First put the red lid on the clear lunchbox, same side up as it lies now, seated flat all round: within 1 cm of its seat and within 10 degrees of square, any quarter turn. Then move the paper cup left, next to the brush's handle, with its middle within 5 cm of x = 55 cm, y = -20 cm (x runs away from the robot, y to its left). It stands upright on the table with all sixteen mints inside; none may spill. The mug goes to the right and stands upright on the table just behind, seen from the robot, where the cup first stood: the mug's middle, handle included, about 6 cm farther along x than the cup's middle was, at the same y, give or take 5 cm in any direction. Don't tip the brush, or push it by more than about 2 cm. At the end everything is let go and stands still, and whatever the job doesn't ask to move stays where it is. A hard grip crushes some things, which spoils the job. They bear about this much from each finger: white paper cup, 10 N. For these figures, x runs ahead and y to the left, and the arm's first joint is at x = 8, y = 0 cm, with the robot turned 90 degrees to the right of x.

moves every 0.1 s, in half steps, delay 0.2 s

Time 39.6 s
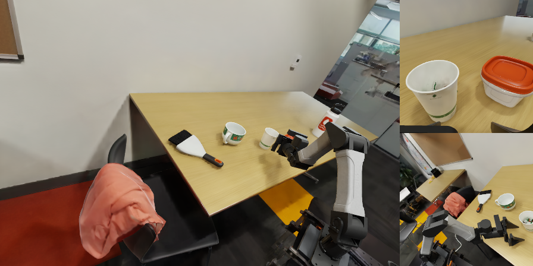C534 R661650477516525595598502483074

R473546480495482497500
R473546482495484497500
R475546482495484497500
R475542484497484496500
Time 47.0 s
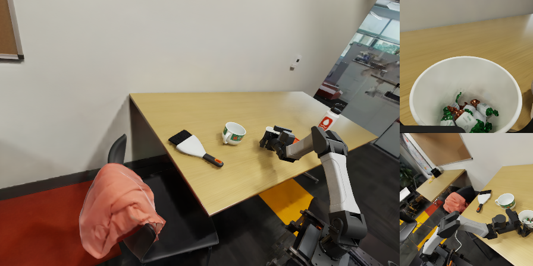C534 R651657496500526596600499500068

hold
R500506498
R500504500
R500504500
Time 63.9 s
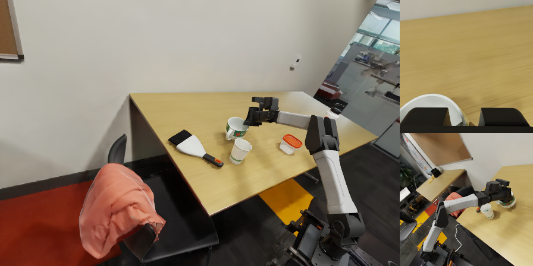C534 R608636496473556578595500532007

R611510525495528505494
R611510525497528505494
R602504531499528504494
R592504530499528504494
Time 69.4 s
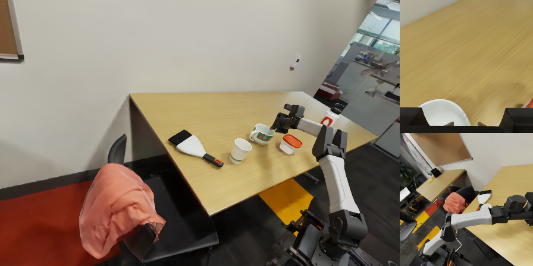C534 R658638508504553585599512488035

R487480443500500486500
R487500443496500484500
R490512451494500485500
R495514464496500486500
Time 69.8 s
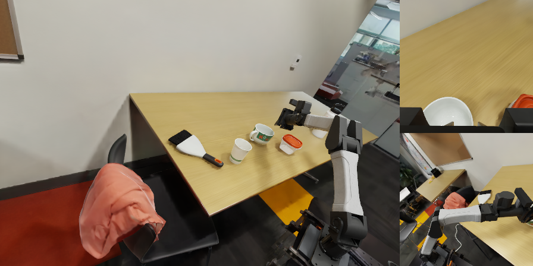C534 R657628501506550587599510488035

R498508472498500488500
R497502478498500490500
R497498480498500490500
R494496485500498490500
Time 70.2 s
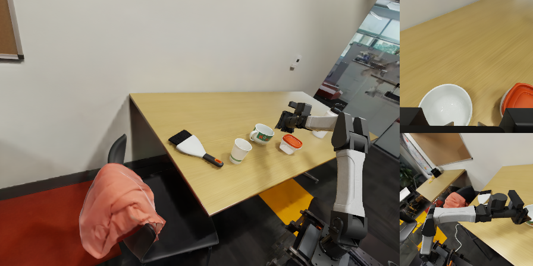C534 R656629494508551585599506488035

R494498485500498490500
R494502485498498490500
R496504484498498490500
R497504492499500492500
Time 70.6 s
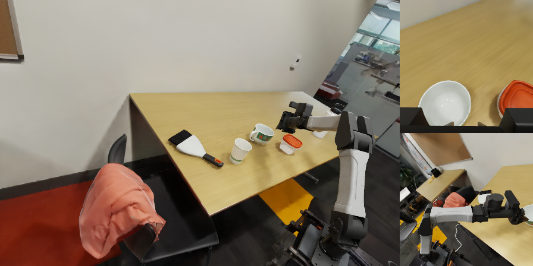C534 R656627491509551585599503488035

R495504497499500494500
R496504501
R496506501
R496506501
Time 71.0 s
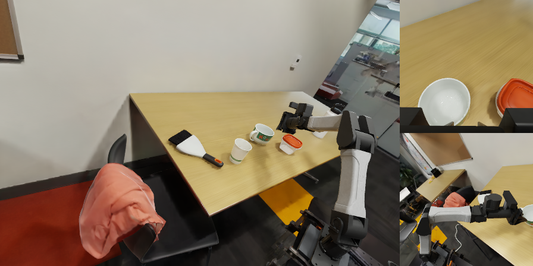C534 R656627489510551585599502487035

R496506501
R496506501
R496506501
R498506500
R502506500
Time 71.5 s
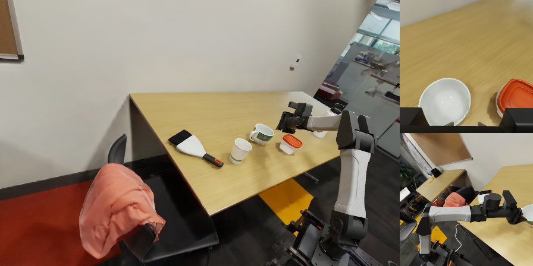C534 R655627489510551585599500488035

R502506500
R502506500
R500506500
R502506500
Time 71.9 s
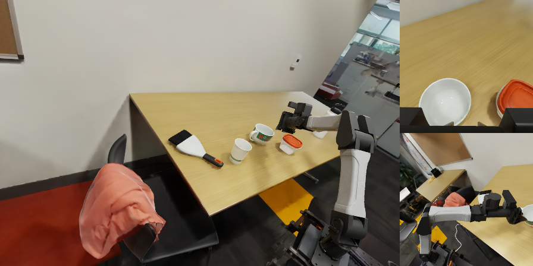C534 R655627489511551585599500488035

R500506500
R500506500
R502506500
R502506500
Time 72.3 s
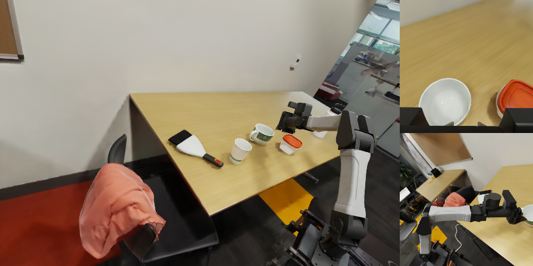C534 R655627489511551585599500488035

R500506500
R502506500
R502506500
R500506500
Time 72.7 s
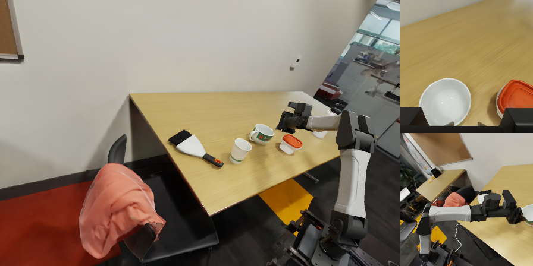C534 R655627489511551585599500488035

R500506500
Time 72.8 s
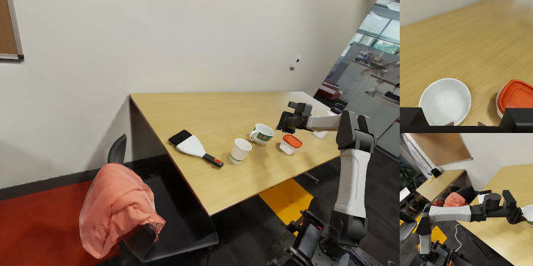C534 R655627489511551585599500488035

done
